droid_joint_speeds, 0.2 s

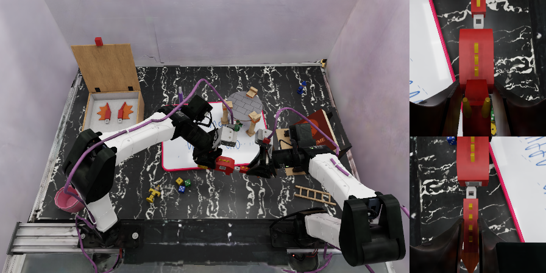R joints 8 67 32 -28 -63 -50, 191 -139 114, 9 90 -42, 97 -17 -16, 17. L joints -44 102 76 -41 40 43, 215 -27 125, -22 -68 -70, -97 17 15, 36. Camera -168 12 930, 51 -1 -86, 0 -100 1

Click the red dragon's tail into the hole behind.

[0.00, 0.00, 0.00, 0.01, 0.00, 0.01, 1.00, 0.00, 0.00, 0.00, 0.00, 0.00, 0.00, 1.00]
